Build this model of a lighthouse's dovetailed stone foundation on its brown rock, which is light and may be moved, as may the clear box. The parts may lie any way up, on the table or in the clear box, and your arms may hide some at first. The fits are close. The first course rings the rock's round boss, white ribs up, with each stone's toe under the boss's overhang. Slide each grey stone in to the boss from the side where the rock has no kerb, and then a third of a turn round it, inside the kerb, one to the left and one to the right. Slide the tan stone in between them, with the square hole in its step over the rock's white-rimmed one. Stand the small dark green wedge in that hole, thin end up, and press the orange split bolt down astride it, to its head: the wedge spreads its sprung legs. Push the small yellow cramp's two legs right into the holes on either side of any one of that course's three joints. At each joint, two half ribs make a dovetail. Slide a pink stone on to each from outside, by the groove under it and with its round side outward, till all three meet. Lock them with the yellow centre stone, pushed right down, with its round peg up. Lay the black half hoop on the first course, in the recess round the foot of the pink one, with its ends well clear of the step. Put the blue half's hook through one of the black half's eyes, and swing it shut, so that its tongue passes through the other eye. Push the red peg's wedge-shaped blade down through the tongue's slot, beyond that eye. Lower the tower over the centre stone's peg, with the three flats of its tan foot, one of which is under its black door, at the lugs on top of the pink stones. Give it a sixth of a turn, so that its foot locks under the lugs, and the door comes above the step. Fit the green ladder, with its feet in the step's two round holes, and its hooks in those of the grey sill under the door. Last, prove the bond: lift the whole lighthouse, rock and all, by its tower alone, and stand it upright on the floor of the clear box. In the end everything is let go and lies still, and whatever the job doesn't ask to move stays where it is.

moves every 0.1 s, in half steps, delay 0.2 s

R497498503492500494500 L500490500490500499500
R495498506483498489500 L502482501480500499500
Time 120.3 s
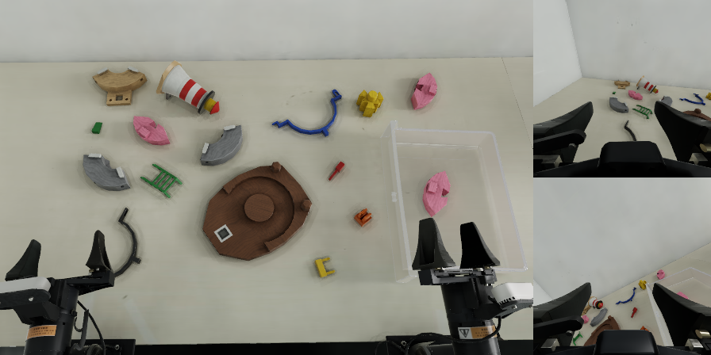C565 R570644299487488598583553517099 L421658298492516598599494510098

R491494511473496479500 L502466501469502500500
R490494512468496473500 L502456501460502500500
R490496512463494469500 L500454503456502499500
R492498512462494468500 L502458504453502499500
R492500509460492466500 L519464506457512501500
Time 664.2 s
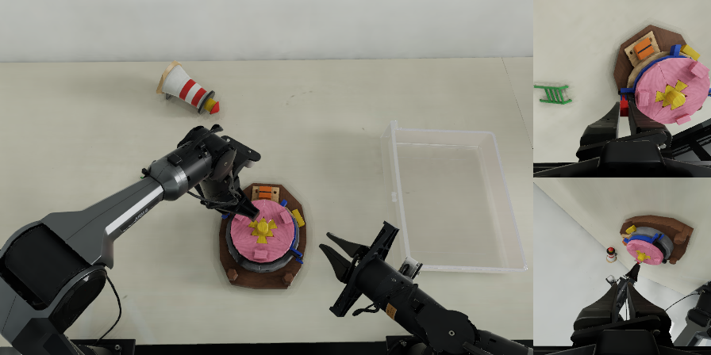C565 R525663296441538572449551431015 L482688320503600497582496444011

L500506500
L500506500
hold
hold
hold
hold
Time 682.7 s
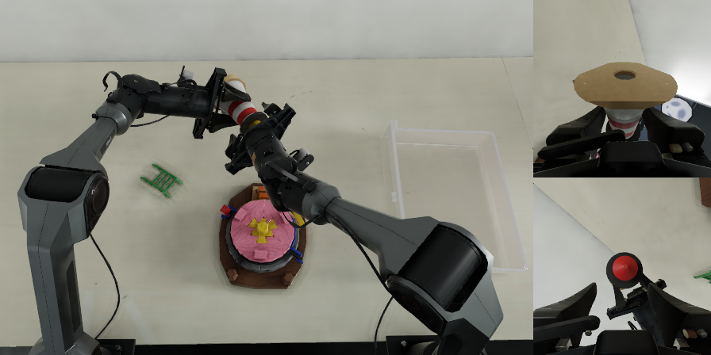C565 R491670358477549584429551451081 L489677376587545521536414537055

hold
hold
hold
R508516506
R512528510499502502500
R515536513496502502500
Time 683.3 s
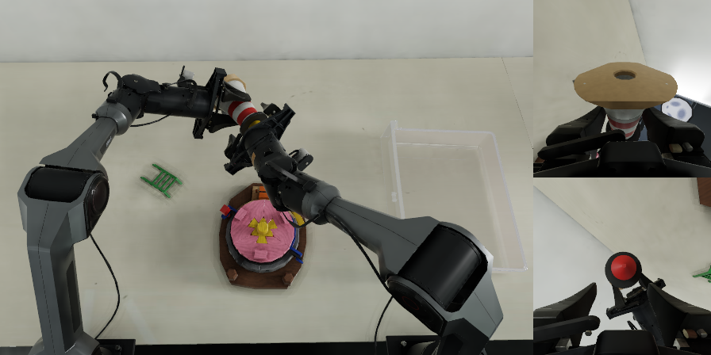C565 R490670358476549584429550450081 L489677376587545521536414537055

R518530510
R515526513
R510520516
R508520518
R507514516
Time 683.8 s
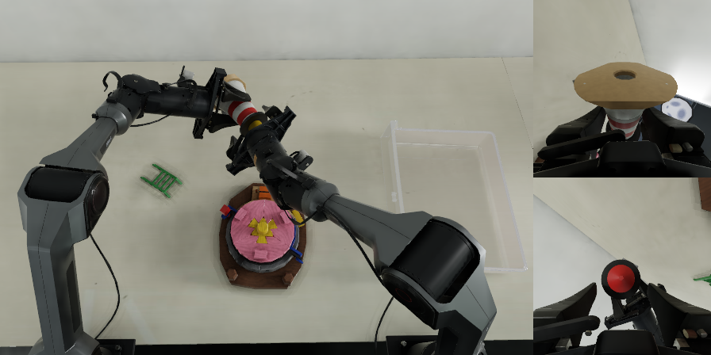C565 R491676360476551583429548449081 L489677376587545521536414537055

R504508517
R503506518
R502506520
R503504518
R505502512
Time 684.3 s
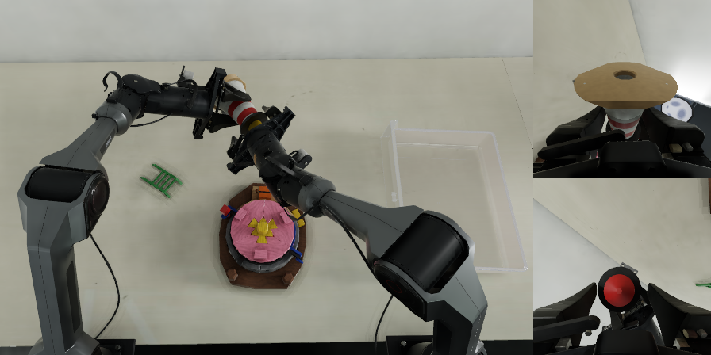C565 R491678363476551582429548449081 L489677376587545521536414537055

R508500509
R506498508501502498473
R506498508501502498473
R506498505501500498486
R504502501500500500489
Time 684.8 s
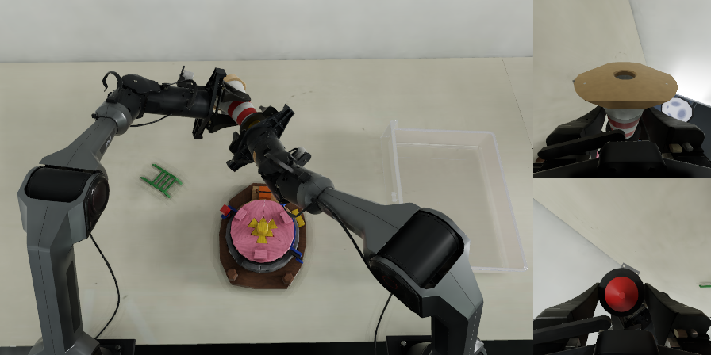C565 R491678364476551583429549450066 L488677376587545521536414537055

R504502501500500500489
R504502501500502500489
hold
hold
hold
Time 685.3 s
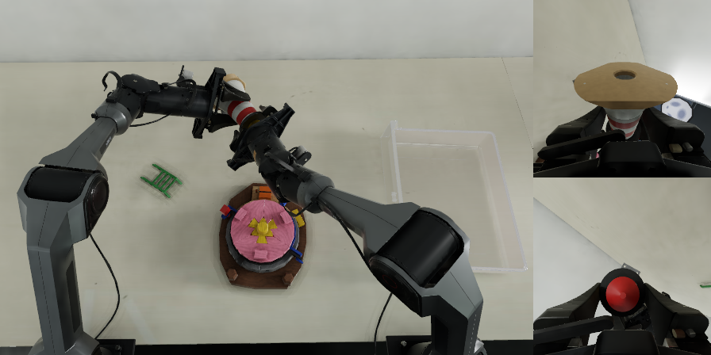C565 R491678364476551583429549450066 L488677376587545521536414537055

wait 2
L500500500500500500516
L500500500500500500516
L500502500500500500510
R500490503 L498504499
R500490503 L498504499
R500492503
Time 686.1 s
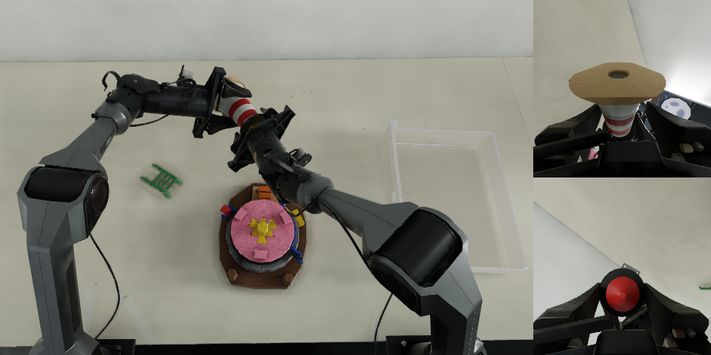C565 R492680364477552582429549450066 L489676376587545522535414537070

R500492503
R500492503
R499492502
R499492502
R499494502
R499494502
R497494500
R499494502
R499494502
R497494500
R497496500
R499496502
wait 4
L484492497
L465482494
L455476491
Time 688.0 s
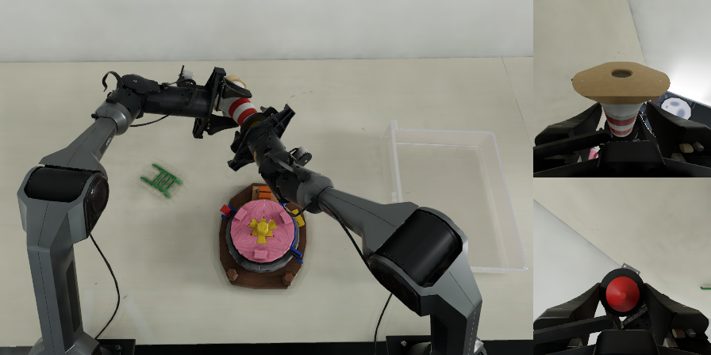C565 R492679364477551583428549450066 L488676376587545522535414537070

L448474490
L458468475510504506500
L470462461521508510500
L484456444531516513500
L491454437538518517500
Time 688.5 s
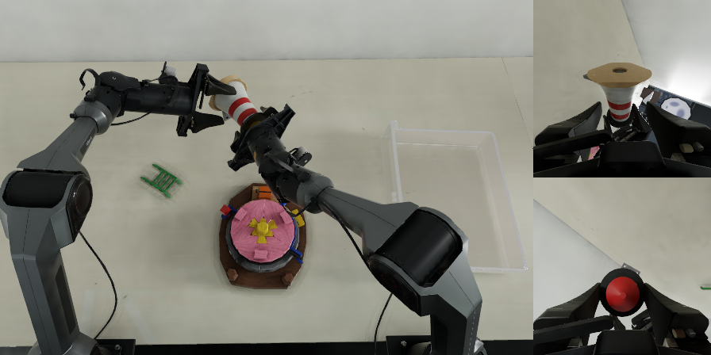C565 R492679364477551583428549450066 L480670372586545523537413533070

L492460433541518519500
L492466433543518521500
L492474433543518521500
L492478430541518519500
L494484427540518521500
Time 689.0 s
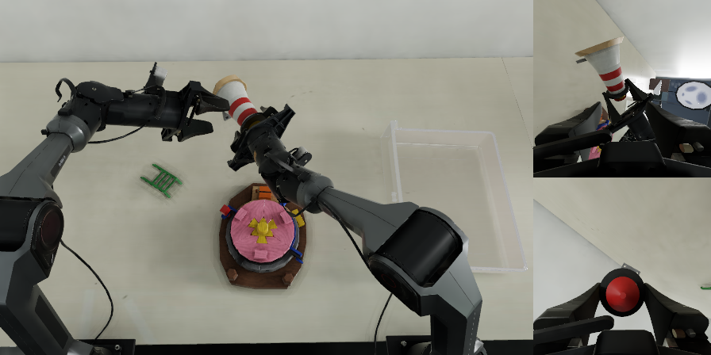C565 R492679364477551583428549450066 L478660357584548525549413502070

L494488424540518521500
L494492424540520521500
L492498423540520521500
R502480501501506508490 L492504423539520522500
R505460504499514517490 L491508421539520522500
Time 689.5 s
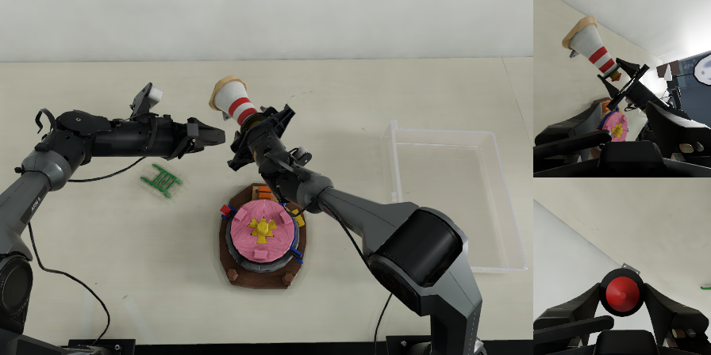C565 R492679364477551583428549450066 L477656339581552528559424471070

R512448505495524527490 L489512420539520522500
R520444504494530532490 L488518421540520524500
R527454502491534535490 L488524421539522522500
R528462501490534533490 L487528423537520524500
R518478500492524525490 L492520451524514515500
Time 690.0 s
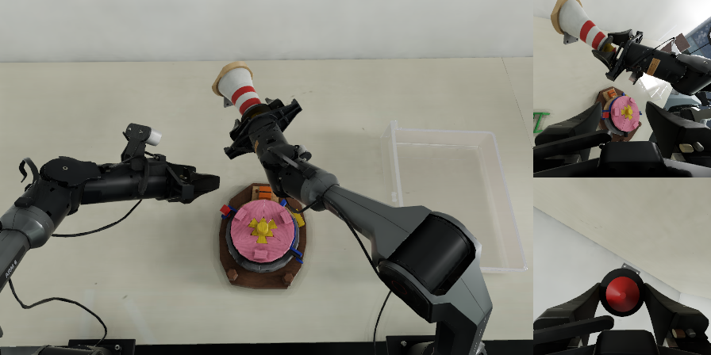C565 R494668365483550585413532463066 L475659319576557531562449440070

R518484497491522523490 L491522453524514515500
R520482496488524526490 L489528446527514518500
R515486495491518523490 L491524455521512513500
R515486495491520523490 L492530454522512514500
R516486493489522528490 L489534448524514515500
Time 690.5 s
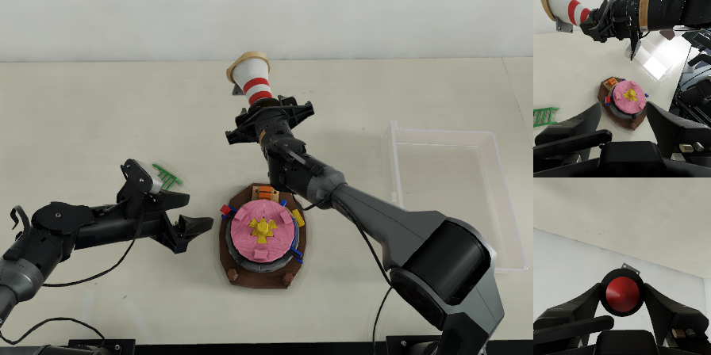C565 R498664365488553584404516477066 L473664307573559533559467426070

R514490493491520523490 L490530457521512513500
R513490490489520525490 L488536456521514515500
R513490490488522526490 L486542451523514517500
R509492492491518523490 L490536460518510513500
R512492489488522526490 L492538467517508511500
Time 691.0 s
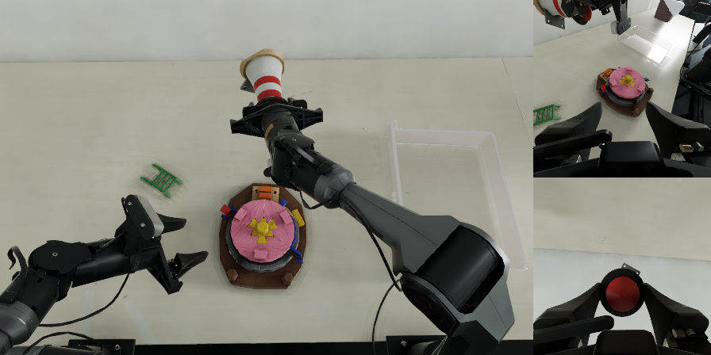C565 R501661363493557582400500491066 L470671296571562535553487416070

R513492485487524531490 L491540471515508510500
R513492482483528535490 L492530482509506508500
R513492479482528537490 L497516492
R511494478482528537490
R508496475482528537490
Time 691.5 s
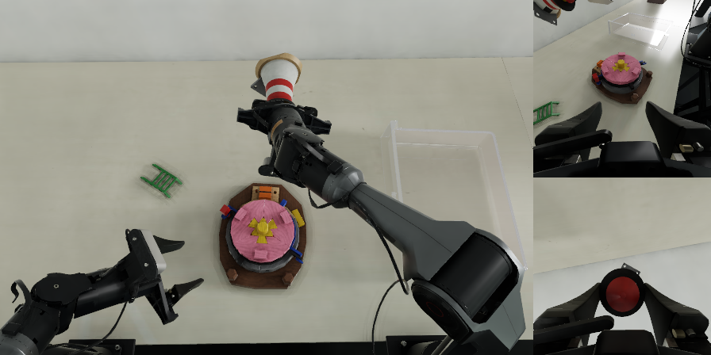C565 R505659360496564577403480512066 L469678289569563536547499412070

R505496473480530536490
R503498471479528537490
R502498470479528537490
R499498470479528537490
R496500468479528537490
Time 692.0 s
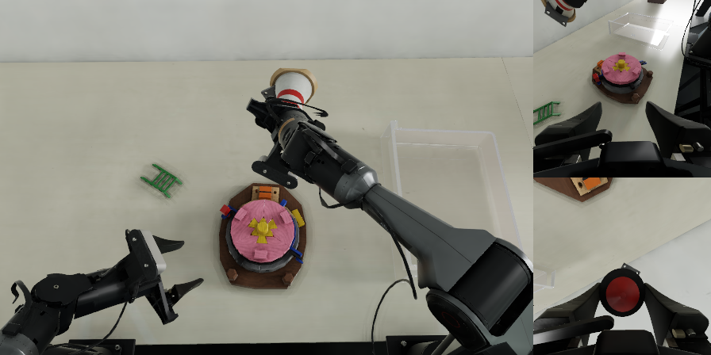C565 R508658354496574567415462537066 L469678290568563537548499412070

R495500466477528536490
R491500464477528536490
R490500462474528536490
R487500463474526536490
R486500461474526536490
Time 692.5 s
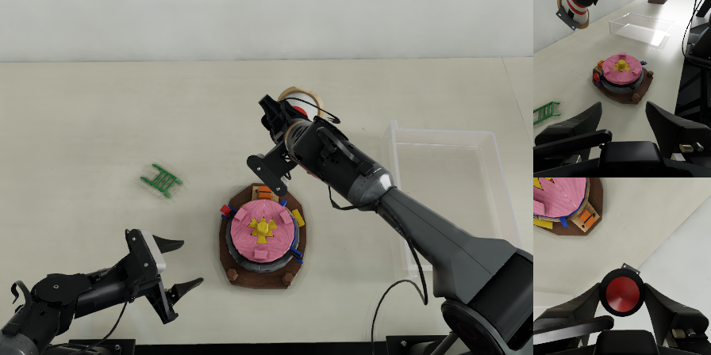C565 R508657346491583555435453560066 L469678290568563537548499412070

R484498460473526535490
R481498458473526535490
R481498455471526533490
R478498455471526533490
R478498452469526534490
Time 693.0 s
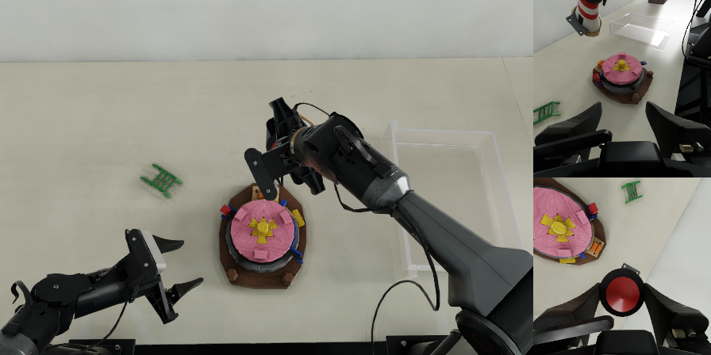C565 R506655336481589540459455579066 L469678290568563537548499412070

R476500451467526532490
R476502448466524531490
R475502447464524530490
R475502447461524530490
R473500445461524530490
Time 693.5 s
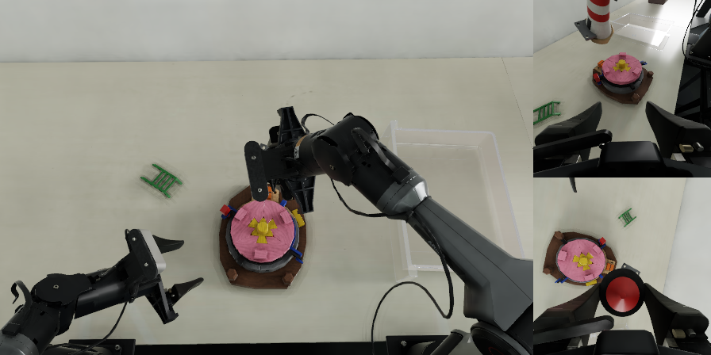C565 R503653326468591525482468593066 L469678290568563537548499412070

R473504445460522529490
R473506445459522526490
R480508465472516518490
R484518473476512513490
R486526480478510510490
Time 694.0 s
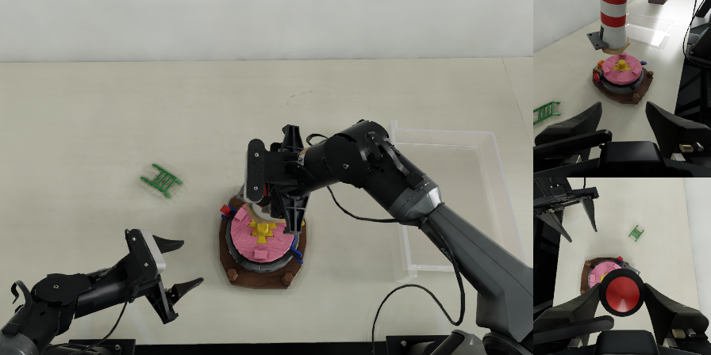C565 R499652315454589507498491600066 L469678290568563537548499412070

R487530481478510510490
R489532488484508507490
R491532495489506504490
R493530502495506503490
R492530506497506503490
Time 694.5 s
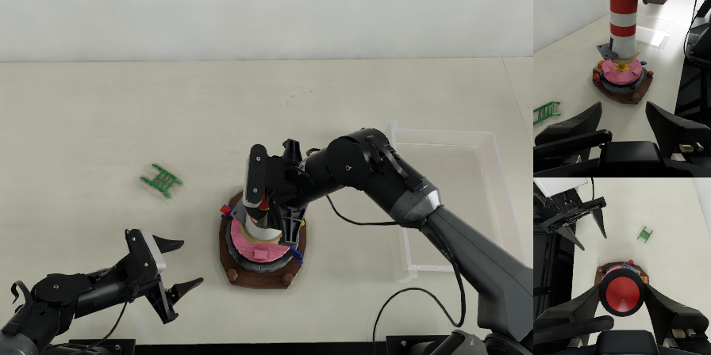C565 R498655310451587499502502600066 L469678290568563537548499412070

R492530509
R492530509
R492526509
R492520509
R492516509
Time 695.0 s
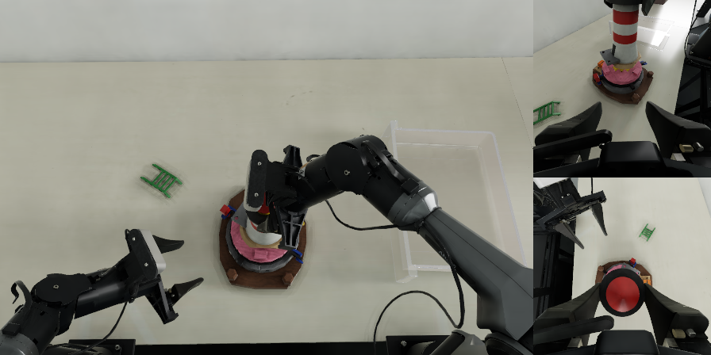C565 R498658310451587499502503600066 L469678290568563537548499412070

R492516509
R492516509
R492516509
R494512508
R496508505
R499504502
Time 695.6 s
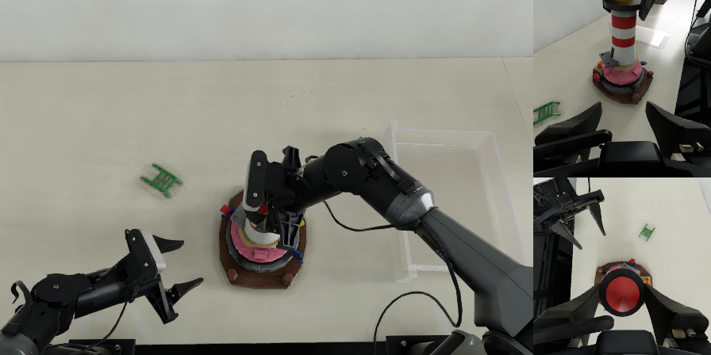C565 R497660311450587499504503600066 L469678290568563537548499412070

hold
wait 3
R500502500
R498504499498498499490
R498508499
R498508499
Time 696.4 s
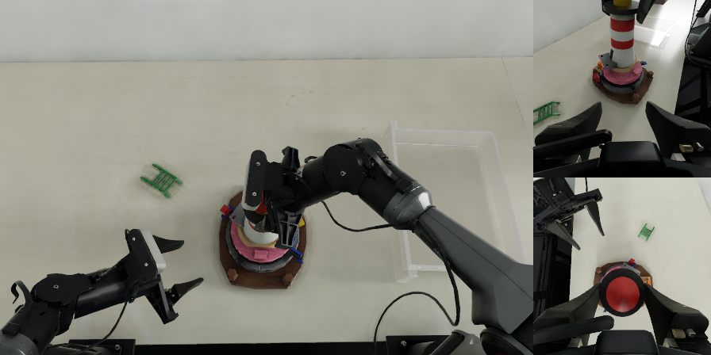C565 R497661311450587499504504600066 L469678290568563537548499412070

R498510499
R498514499
R498512499
R498508499
R498504499
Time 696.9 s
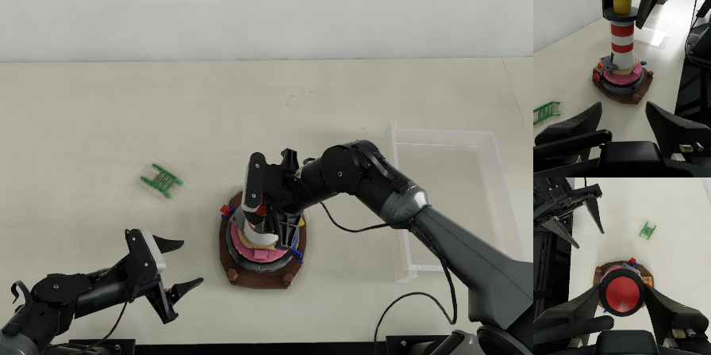C565 R497663311450587499504504600066 L469678290568563537548499412070

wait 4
R498504499
R498510496
R498514496
R497516497
R497510497
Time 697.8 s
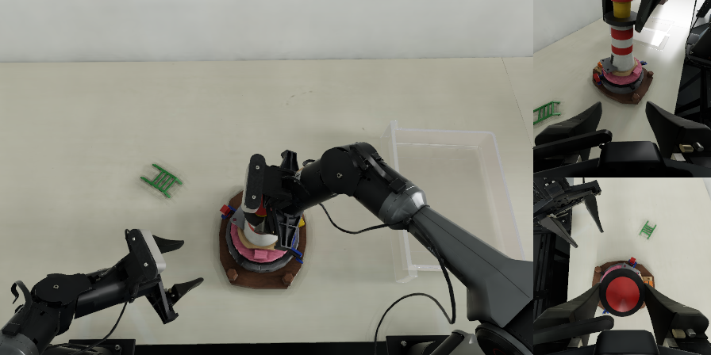C565 R497665311450587499504504600066 L469678290568563537548499412070

R497506497
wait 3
R498502499501506498490
R502502501501512498490
R502502501500526500490
R502502501500534500490
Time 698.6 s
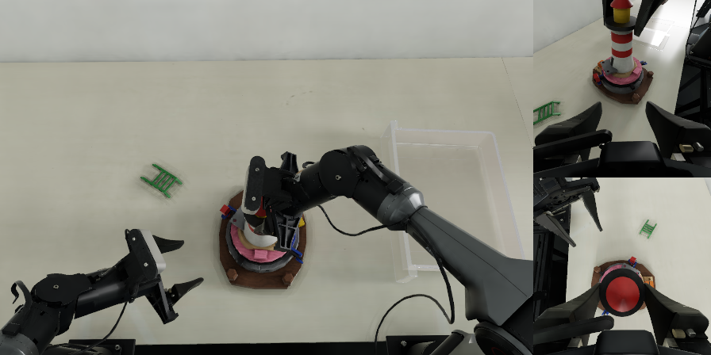C565 R497666312450587500506504600066 L469678290568563537548499412070

R502502501498540499490
R502502501498542499490
R502502501500544500490
R502502501500546500490
R502502501500542500490
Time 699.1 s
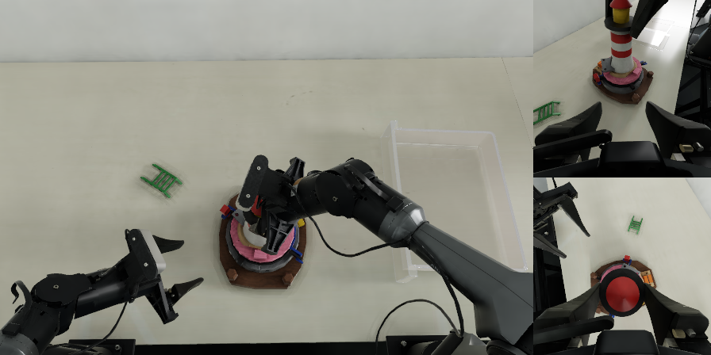C565 R497666312452587514535504594066 L469678290568563537548499412070

R502502501500538500490
R504502501500528500490
R504502501500522500490
R503502500501514498490
R503502500501508498490
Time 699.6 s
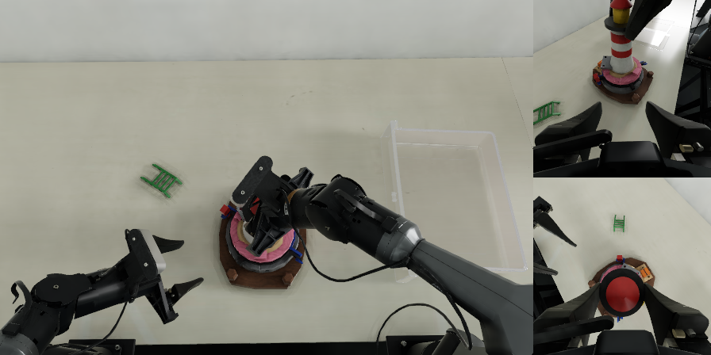C565 R497666312456587524554504584066 L469678290568563537548499412070

hold
hold
hold
R501502498500504497490
R498502499500508497490
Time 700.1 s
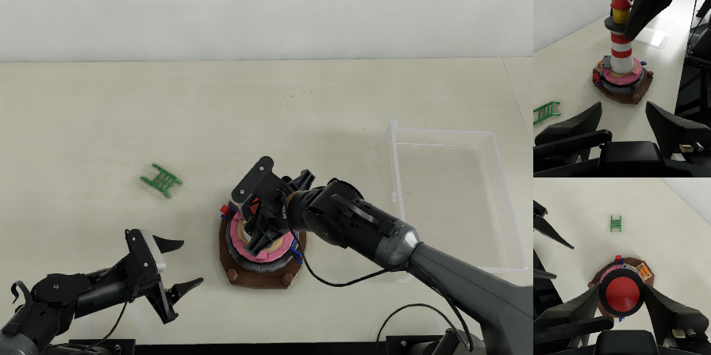C565 R497666312457587525556504583066 L469678290568563537548499412070

R500502500500516497490
R500502500498524499490
R502504501498530499490
R502504501498536499490
R502504501498540499490
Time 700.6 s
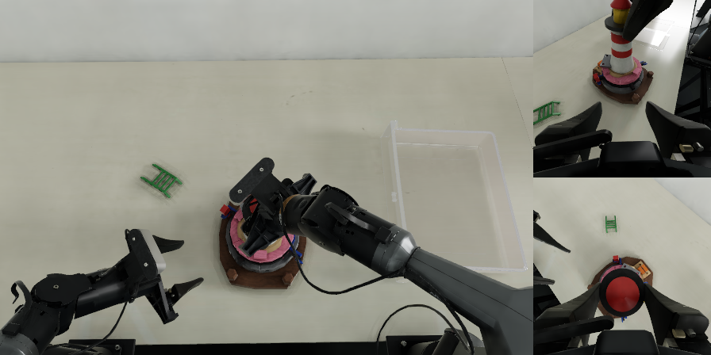C565 R497666312461587530565503576066 L469678290568563537548499412070

R502504501498540499490
R502504501498538499490
R502504501497538497490
R500504503497532497490
R502504501497526497490
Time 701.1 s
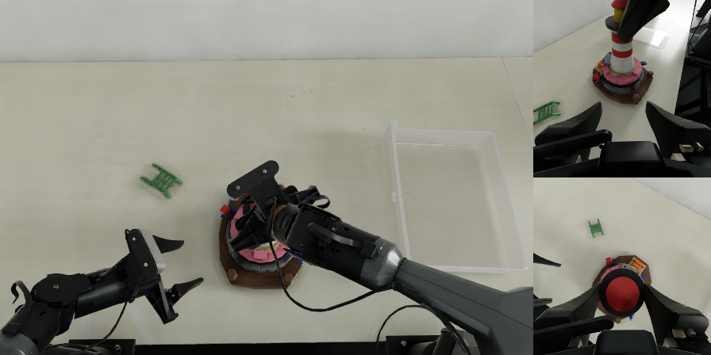C565 R498666312470587540583503556066 L469678290568563537548499412070

R502504501498514499490
R502504501498508499490
hold
hold
hold
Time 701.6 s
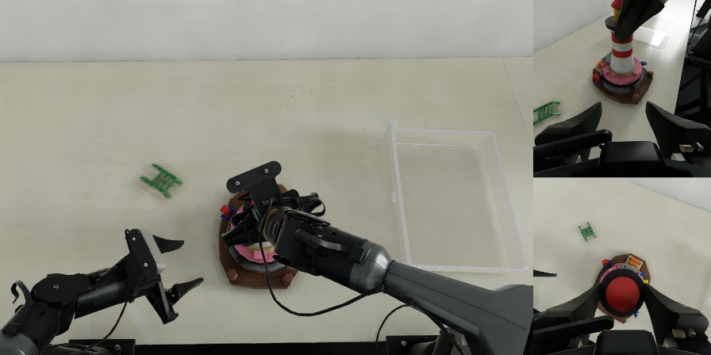C565 R498666312474587542588504547066 L469678290568563537548499412070

R500502500500500497514 L494492519497490500500
R500502500500500497512 L490486539494480500500
R500502500500500497507 L483484567493468502500
R503500503 L477486583492460503500
R505498504 L481490563495470503500
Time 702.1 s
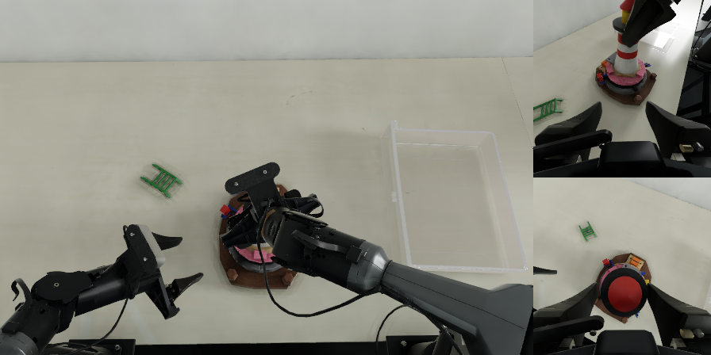C565 R497666311474587542588504547077 L468677294565564541556495417070

R509478492500500497507 L480494564496468502505
R513458482500500500507 L479498571494466500505
R521444478 L474498583494458500505
R522434477 L472498589494452500500
R531434482 L470500587494450500500
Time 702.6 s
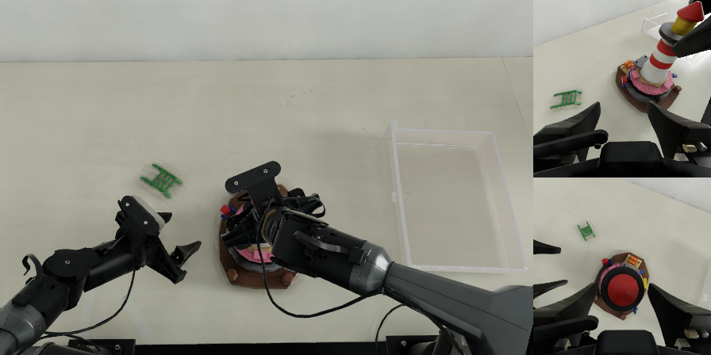C565 R499662310476587542589503546083 L464677308553568551575491434075

R536436486 L469502586497450500500
R543460484513496506500 L468504581497450500500
R547484482525494514500 L468506578499450502500
R554506483533496517500 L467506572500450500506
R551516483537494521500 L467508569502450501506
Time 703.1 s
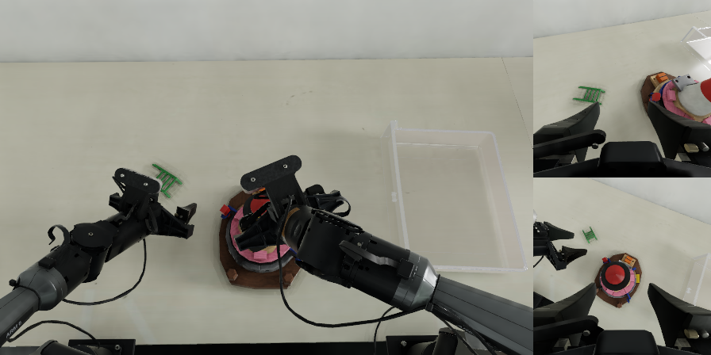C565 R507651306473584546588503547083 L458680325532571562593490464076

R551526483537494521500 L467510566503450503505
R552536482534492521500 L465510562505450504500
R533524489521494515500 L465510557507450504500
R512510495511496509500 L466512552507450504500
R498498496506496505500 L467512548509450505500
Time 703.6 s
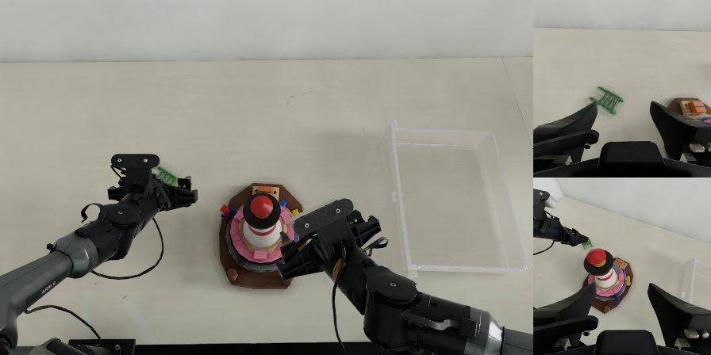C565 R519658303463568564587502549083 L451684338507572569600492498084

R495498496 L466512542510450506500
L467512535512452508500
L468512531513452509500
L469512527515452510500
L470510519517454511500
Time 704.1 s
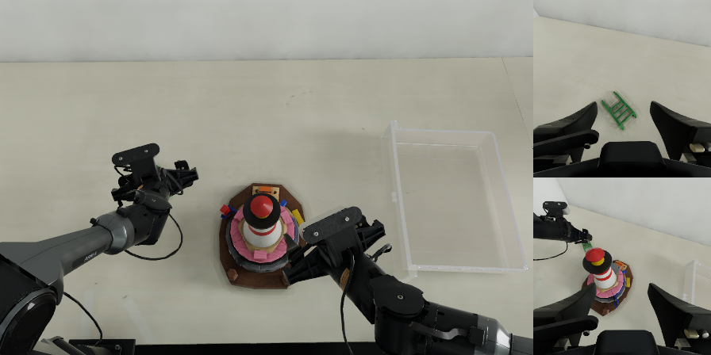C565 R519657302461565565586502550083 L444689345480568570595496531084

L478504513513468509500
L482502508513472509500
L485502508513474509500
L485504508513474509500
L489498507510482506500
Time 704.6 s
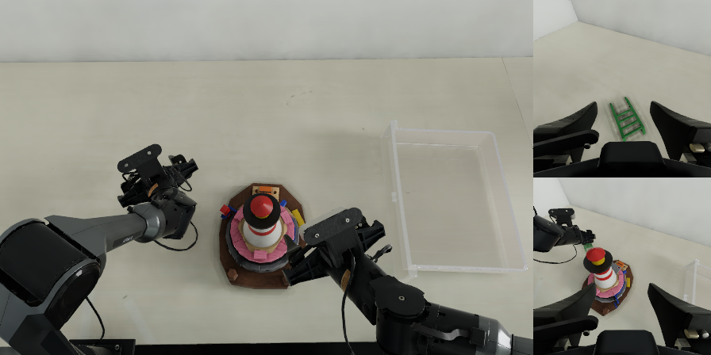C565 R519657302460565565586502551083 L439693347459561567585499553084

L492498506510486503500
L493502505510486503500
L493506505512486505500
L496504505509488505500
L498498506507492504500
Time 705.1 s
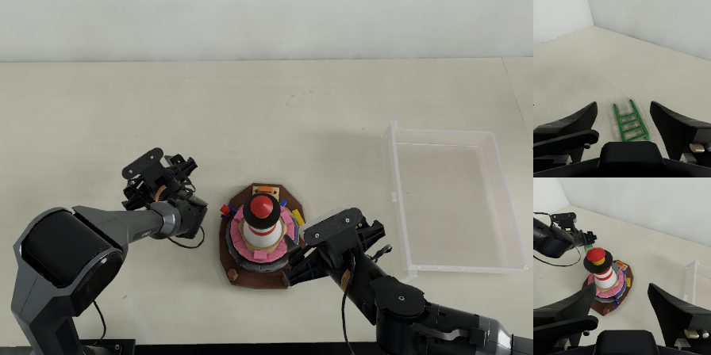C565 R519657302460565565586502551083 L437695347449557565578499562084

L499492507506496502500
L499490507
L499490507
L499490507
L500492506
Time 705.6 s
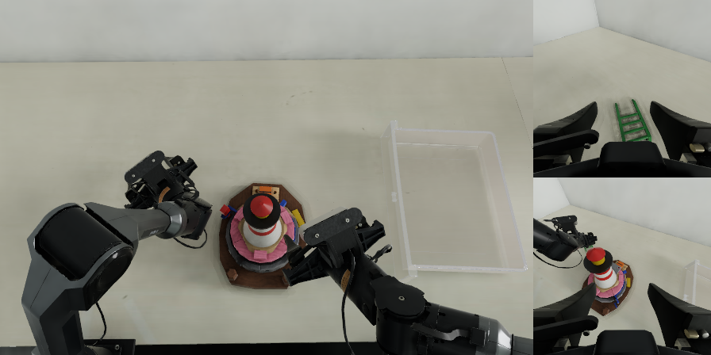C565 R519657302460565565586502551083 L436696347447555564576498565084

L502496504
hold
hold
hold
hold
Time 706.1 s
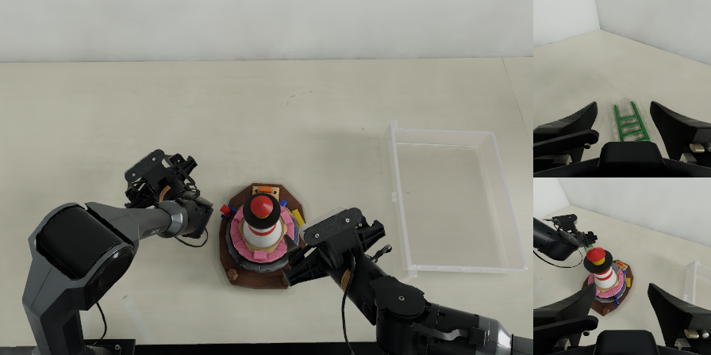C565 R519657302460565565586502551083 L436695348446554565576498565084

L500516503
L499528502
L499530502
L499528502
L500526500
L500524500
L500520500
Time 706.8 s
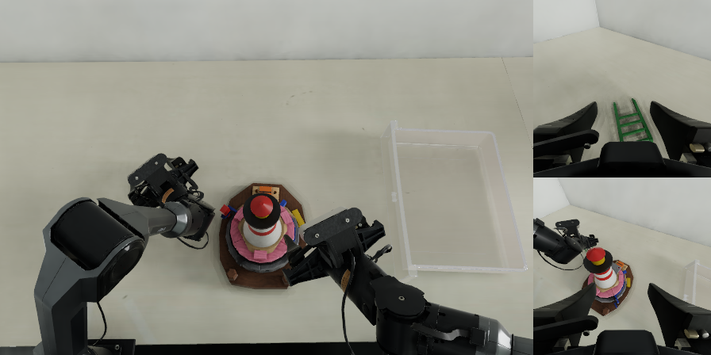C565 R519657302460565565586502551083 L436700348446553565576498565084

L502520501
L502520501
L502520501
L503516500
L502510501
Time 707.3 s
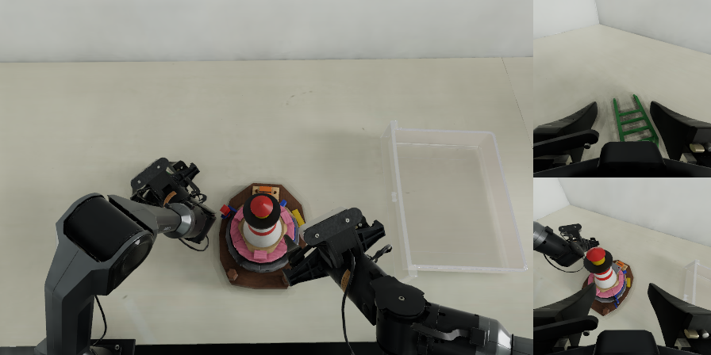C565 R519657302460565565586502551083 L436704348445553565576498565084

L502506501
L503502500498500499460
L503502500498500499460
L503502500498500499464
L501504498498500499483
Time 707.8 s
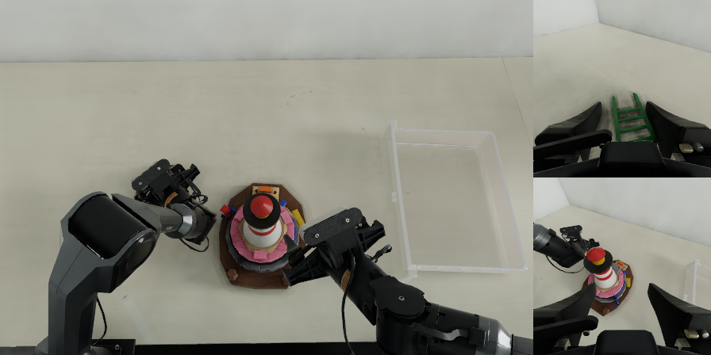C565 R519657302460565565586502551083 L436705348446553565576498565050

L501504498498500499489
L501504498498500499489
L501504498498500499489
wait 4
L500484497
L500464497
L502430501500506506490
L500398506504512511490
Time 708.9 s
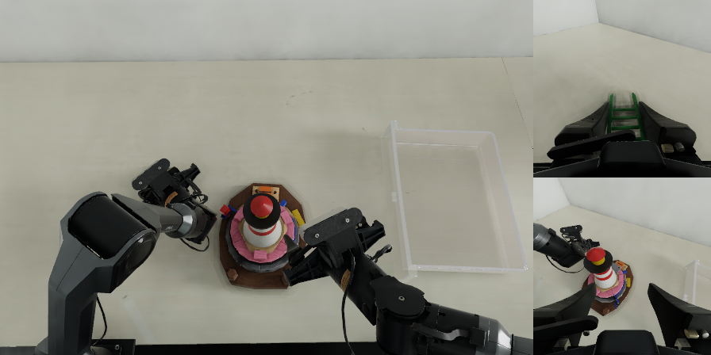C565 R519657302460565565586502551083 L437703348447555565576498565044

L505370510508518515490
L503356508513520516490
L527372523518524507490
L554392538520530496490
L570422547519532487490
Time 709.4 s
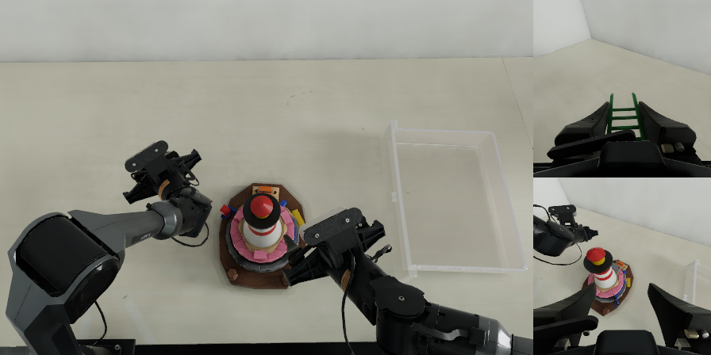C565 R519657302460565565586502551083 L441683351453550573584498555044

L581440550518532482490
L571454543517528483490
L573458538516526482490
L575458535514526480490
L572462533514526480490
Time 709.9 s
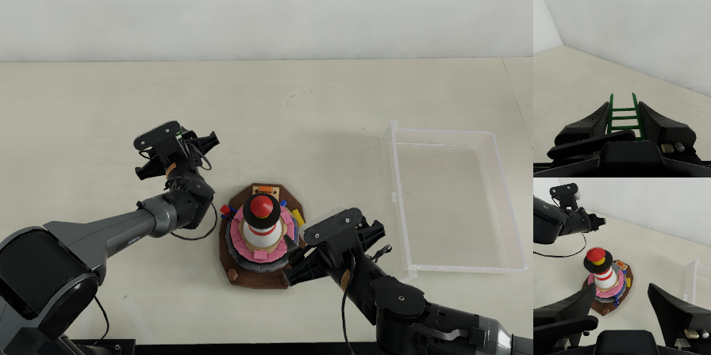C565 R519657302460565565586502551083 L456674359475547584592484537044

L576464531511526481490
L580466529510528479490
L576468525508526481490
L578472519507528482490
L582474518504528483490
